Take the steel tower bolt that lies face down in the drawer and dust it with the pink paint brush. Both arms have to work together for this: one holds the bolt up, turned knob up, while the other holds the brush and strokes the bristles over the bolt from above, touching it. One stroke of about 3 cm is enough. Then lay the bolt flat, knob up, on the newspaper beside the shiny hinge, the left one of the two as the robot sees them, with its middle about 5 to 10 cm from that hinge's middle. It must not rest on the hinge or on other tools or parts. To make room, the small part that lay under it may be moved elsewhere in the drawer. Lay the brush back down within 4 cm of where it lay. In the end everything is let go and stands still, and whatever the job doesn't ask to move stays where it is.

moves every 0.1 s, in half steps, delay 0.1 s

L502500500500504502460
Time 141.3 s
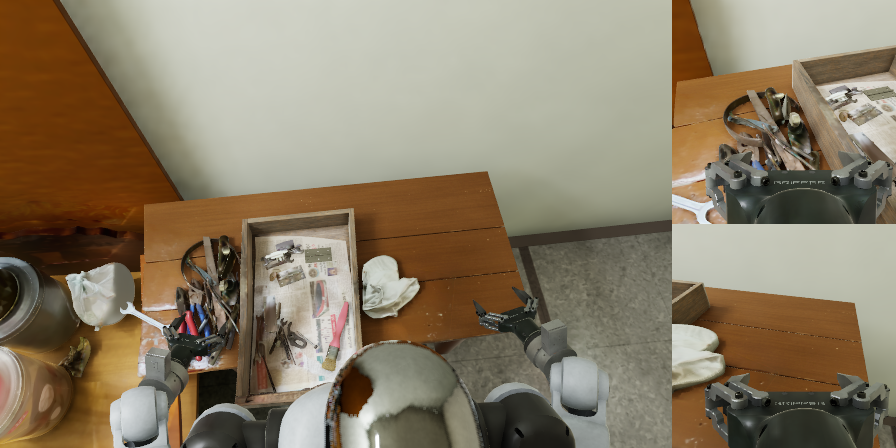C564 R594767333475556579595500531102e595729186 L421770319516561578598498481102e434719171

L504498501499508504460
L508498501500518510460e443462501
L512498502500528514473e424450506
L514500498498532516485
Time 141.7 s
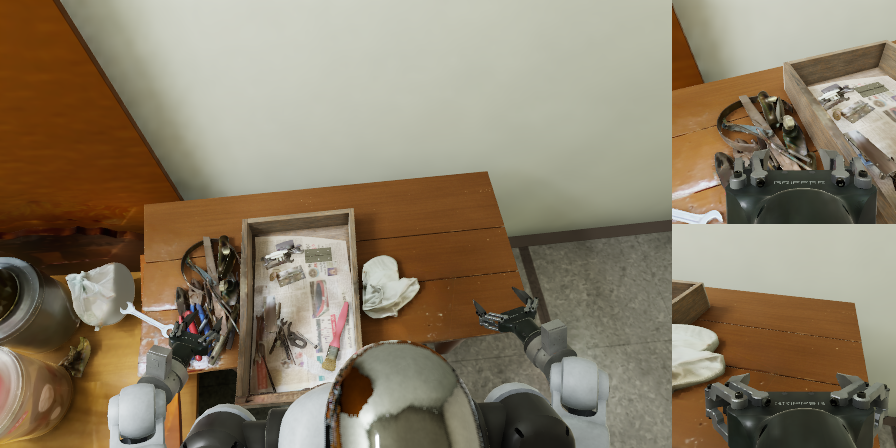C564 R594767333475556579595500531102e595729186 L424770320522562575595504469053e426714172

L512498500497534518494
L512498500499534518500
L512498502499534518500
L514500500499534518500e437462531
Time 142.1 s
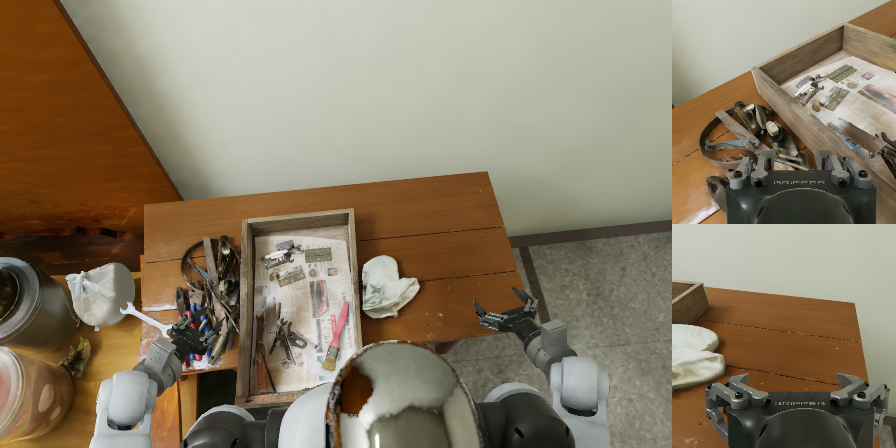C564 R594767333475556579595500531102e595729186 L428769320532566568583515446047e412707177

L514496502499534518500e438464535
L514498500497534518500
L514496502499534518500
L514496502499534518500
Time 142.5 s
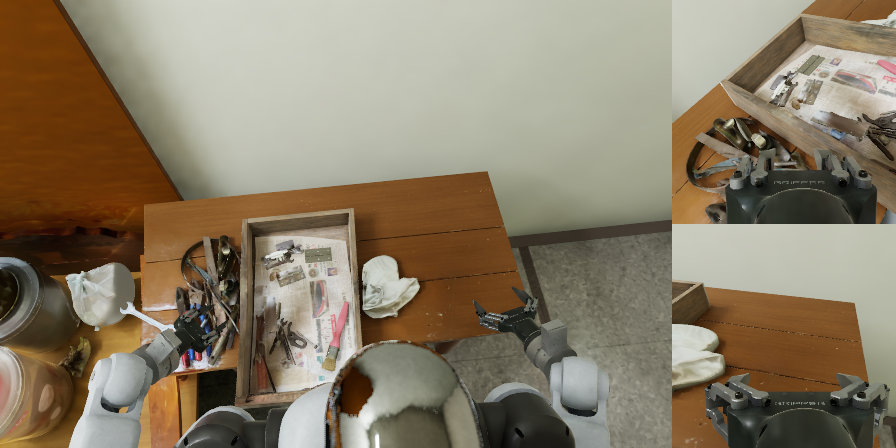C564 R594767333475556579595500531102e595729186 L432768320539571558564525427047e400701184

L514496502499534518500
L516496502499536518500
L516498502499534518500
L514496504499534518500
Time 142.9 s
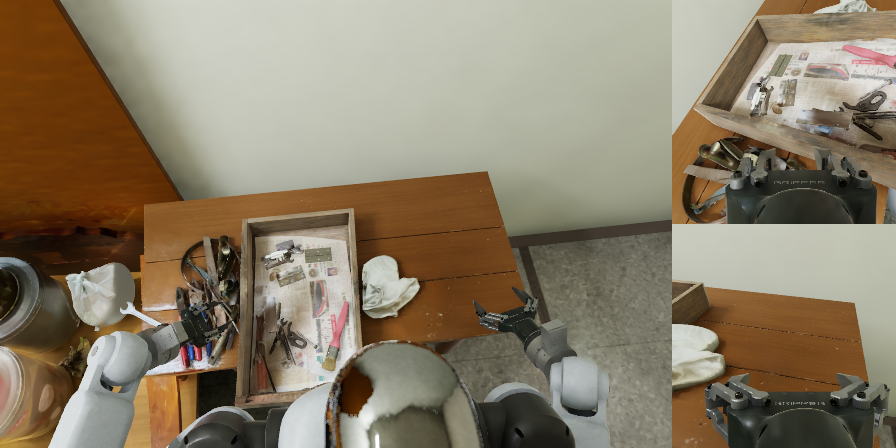C564 R594767333475556579595500531102e595729186 L436767321543577548540531414047e391697194

L514496502499534518500
L514496504499534518500
L516496502499534516500
L514496502499536516500
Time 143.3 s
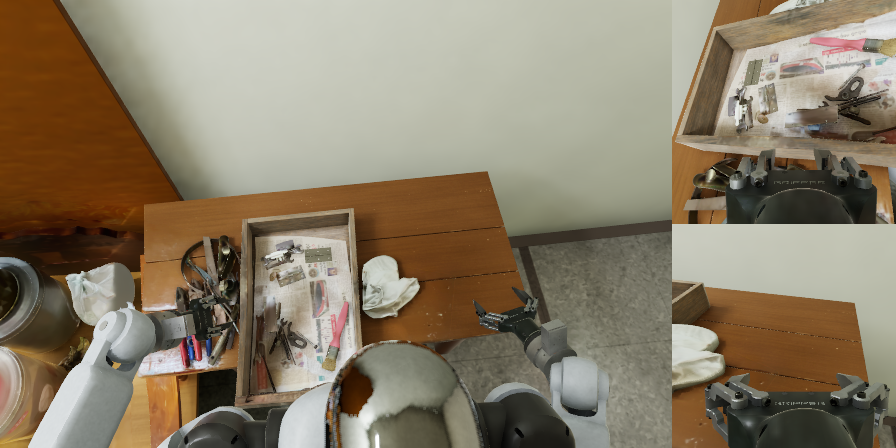C564 R594767333475556579595500531102e595729186 L440767321544583536513534407047e383692205

L514496502499536518500
L514496504499534518500
L515494504501534518500
L513496506501534518500
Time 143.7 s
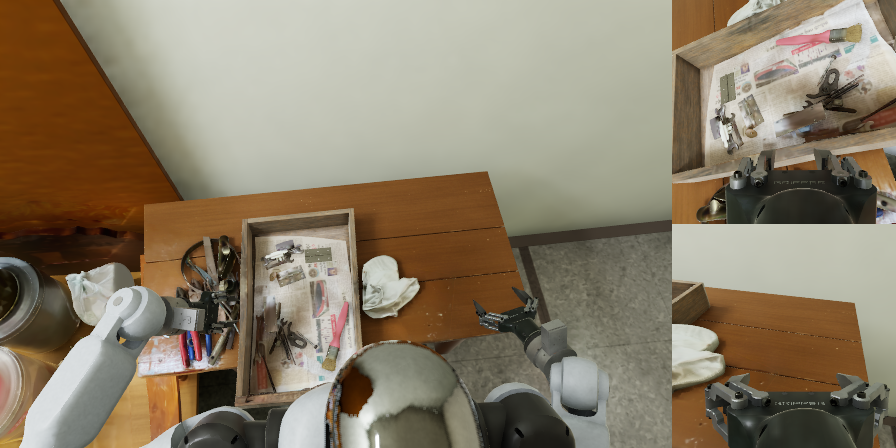C564 R594767333475556579595500531102e595729186 L443766321540588524484533407047e377688218

L515498506499536516500
L517500507499536516500
L513500506501534518500
L515500504501534518500
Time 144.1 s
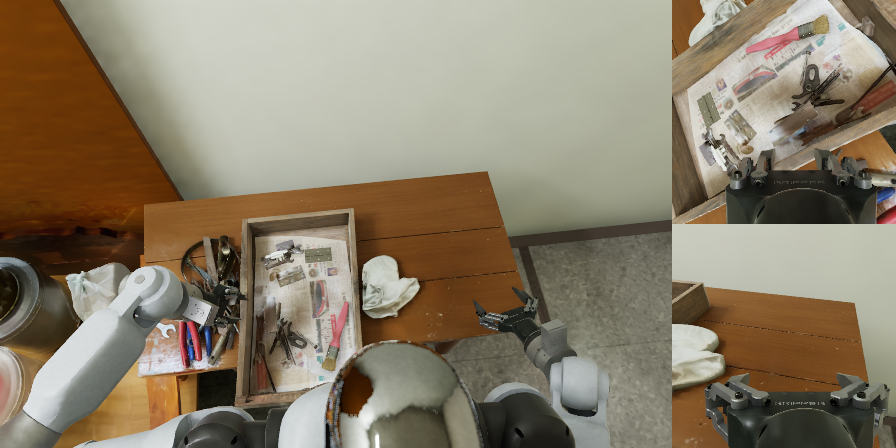C564 R594767333475556579595500531102e595729186 L446767321533593514457529414047e373683232

L517500505499534518500
L515500504499536518500
L514502504499536518500
L513502506499534518500
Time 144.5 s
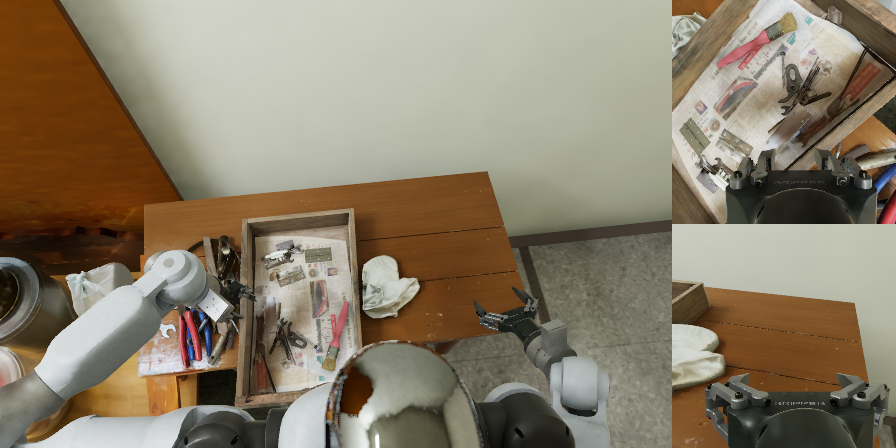C564 R594767333475556579595500531102e595729186 L450767321525597507436522426047e372678246

L515502504499534516500
L515502504499534516500
L514502504499534518500
L514502504499536518500
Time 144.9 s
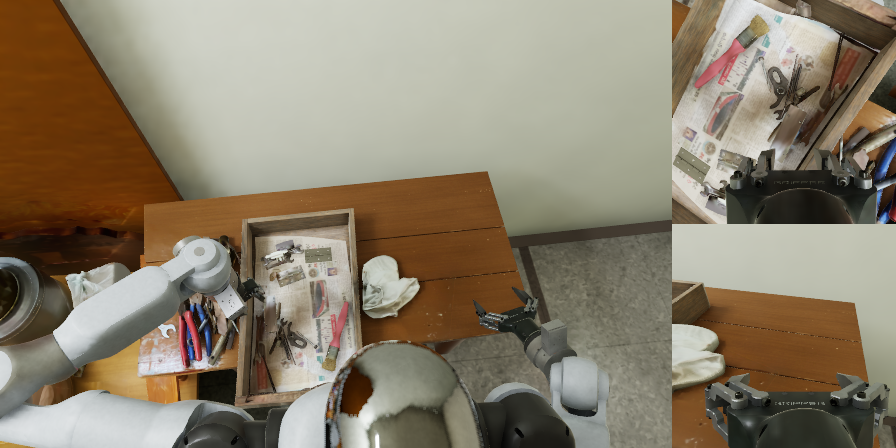C564 R594767333475556579595500531102e595729186 L453768321512599501416511447047e375672263

L516504502499536518500
L514504502499532516500
L512502502500528514500e529460559
L508502501500522512500e527460549
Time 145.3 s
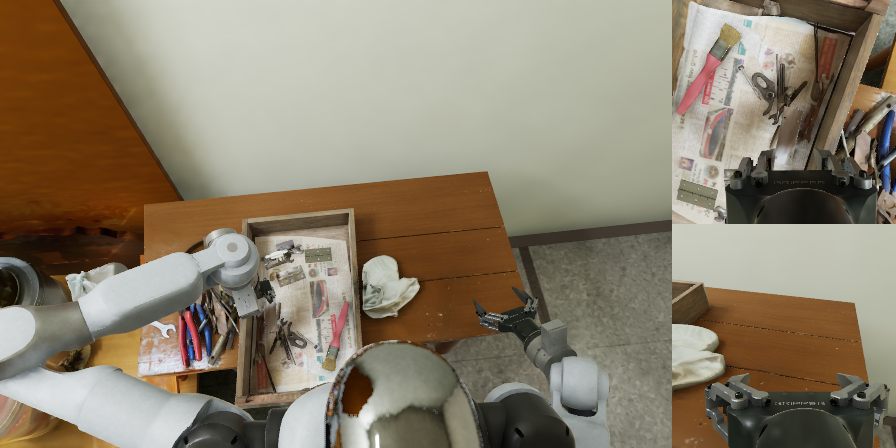C564 R594767333475556579595500531102e595729186 L456769321501600499405501468047e379666277

L508500503500522510500
L510502502498522512500
L508500503498518510500
L506500503499514506500e524470528
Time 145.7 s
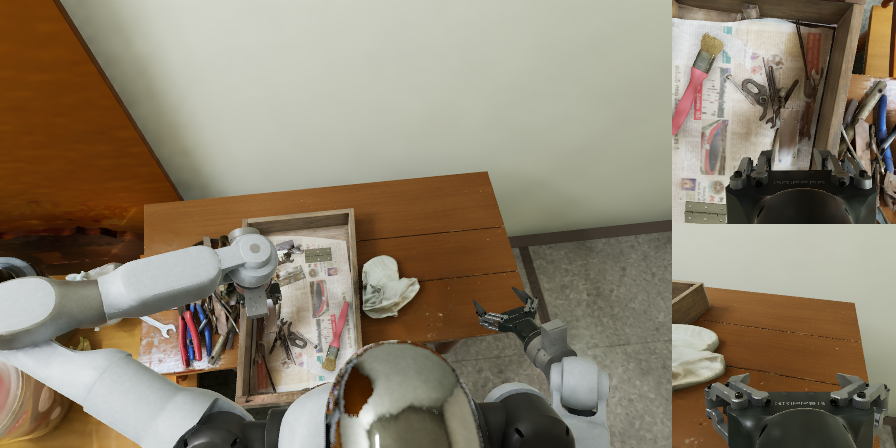C564 R594767333475556579595500531102e595729186 L458769322493600499402493483047e385660286

L504502503501510506500e523466524
L502500502501506504500
hold
hold
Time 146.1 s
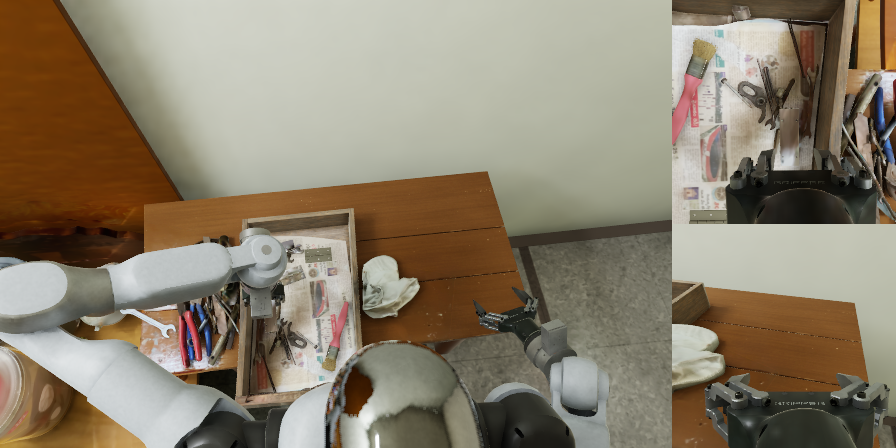C564 R594767333475556579595500531102e595729186 L458769322491600500401491487047e388657290

hold
L499514504
L501530504
L499552504
L499558506498496500500
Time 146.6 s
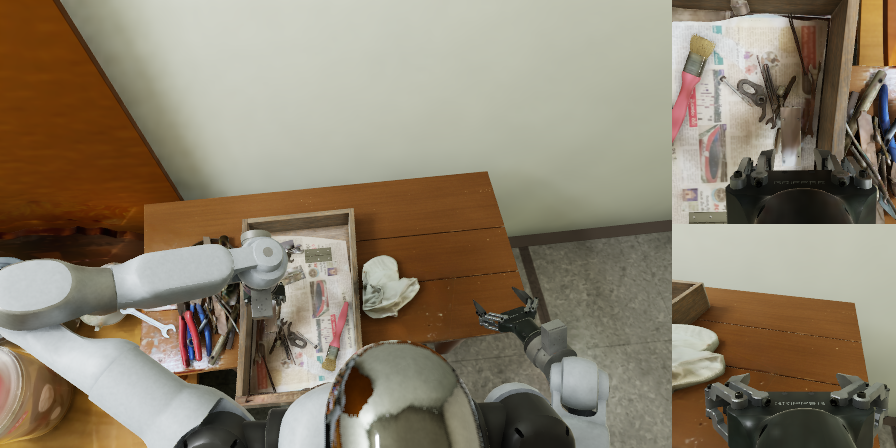C564 R594767333475556579595500531102e595729186 L459773323491600501401491488047e388658291

L498542502e515504523
L498534502e513502518
L497532506
L498532502
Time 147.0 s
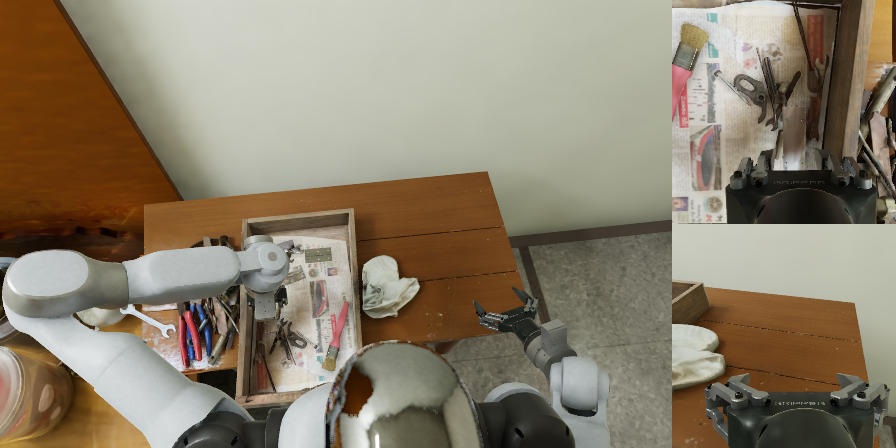C564 R594767333475556579595500531102e595729186 L459783324491600500401491486047e391660296

L498522500
L498518500
L498518500
L498516500
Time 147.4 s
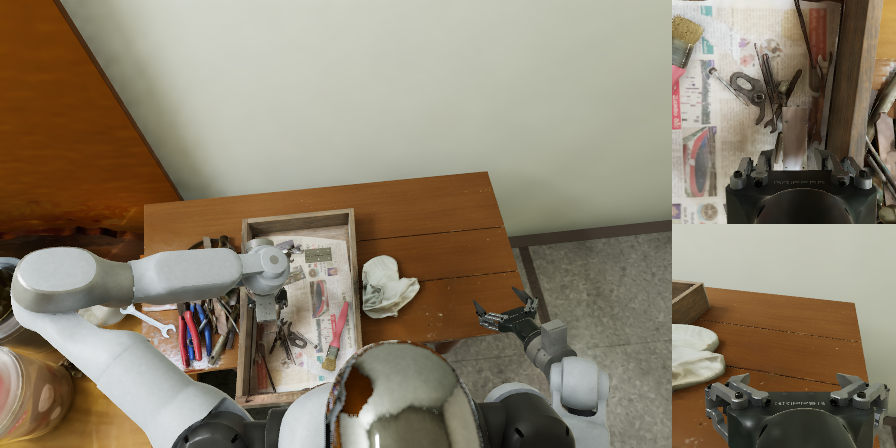C564 R594767333475556579595500531102e595729186 L459787324491600500401491486047e391662297

L498514500
L498512500
L498512500
L498514500
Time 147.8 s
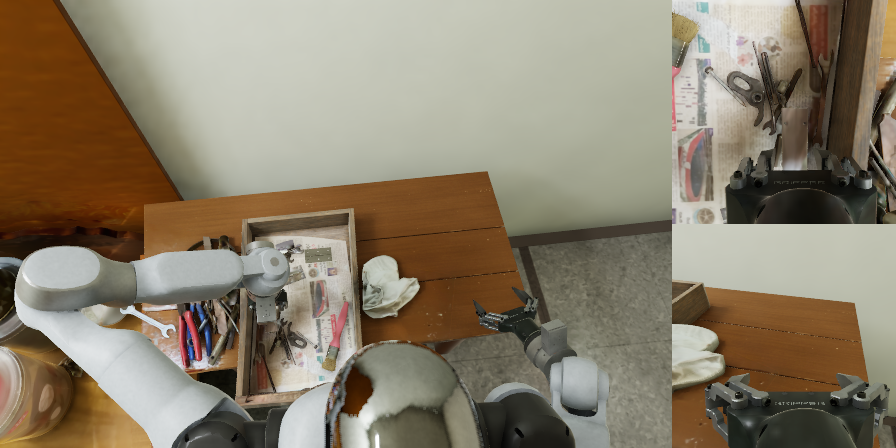C564 R594767333475556579595500531102e595729186 L458789324491600500401491486047e392663298

L498512500
L498506500
hold
L500502500500500500460
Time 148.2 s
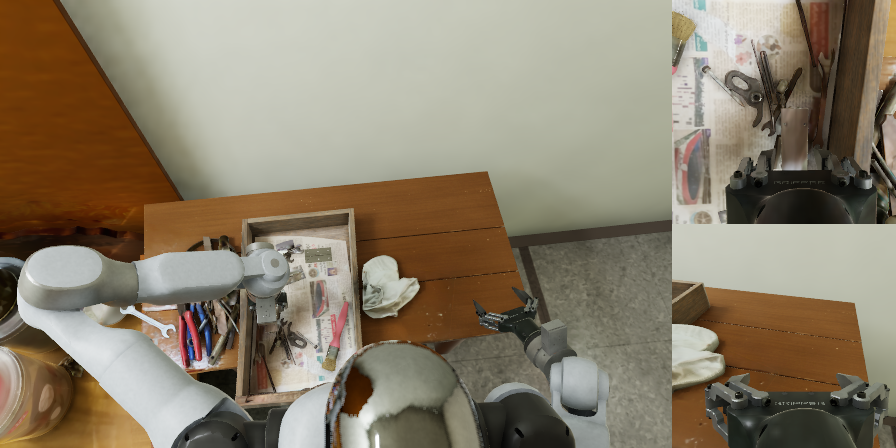C564 R594767333475556579595500531102e595729186 L458790324491600500401491486047e392663298

L500502500500500500460
L500502500500500500464
L500502500500500500469
L500500500500500500469
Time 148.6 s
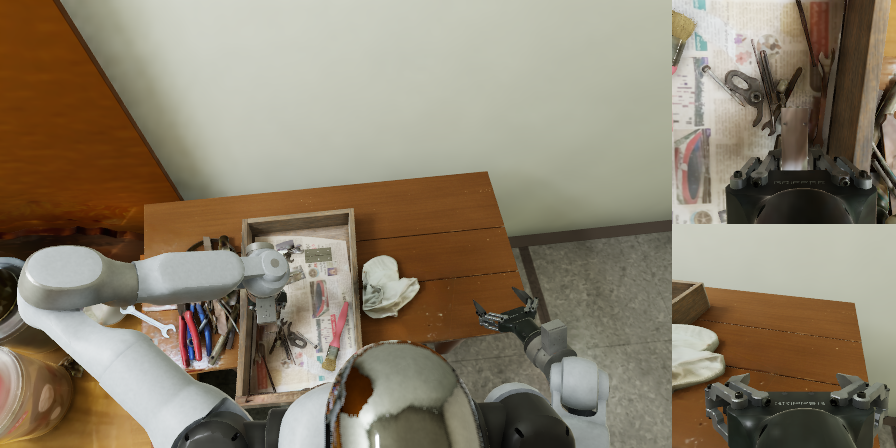C564 R594767333475556579595500531102e595729186 L458790324491600500401491486031e392663298

L500500500500500500469
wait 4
R492498499499500504460 L500494500
R486496498496500510460 L502488498
R470492495493498519460e530484501 L504470501
